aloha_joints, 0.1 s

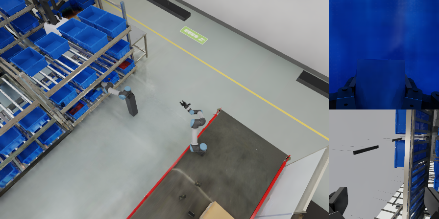R joints -138 -44 81 -73 47 -63, 405 -73 255, -3 91 42, -1 42 -91, 85. L joints -81 16 18 -134 -90 3, -270 1690 -398, -2 17 -99, 99 10 0, 43. Camera -1248 -1064 3416, 37 31 -88, 65 -76 1
[-1.410, 0.280, 0.320, -2.339, -1.579, 0.061, 0.51, -2.405, -0.771, 1.420, -1.275, 0.812, -1.106, 1.00]

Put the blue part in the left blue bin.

[-1.408, 0.292, 0.302, -2.334, -1.581, 0.061, 0.04, -2.405, -0.771, 1.420, -1.275, 0.812, -1.106, 1.00]
